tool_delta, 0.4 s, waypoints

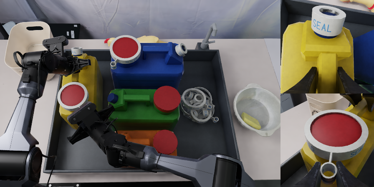R -180 675 244, -58 52 63, 74 0 67, 19. L -228 679 424, 15 87 47, 98 -20 6, 24. Camera 920, 1 91 42, 100 -1 0

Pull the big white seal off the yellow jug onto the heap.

R510517450498505501481 L500499500500500499476
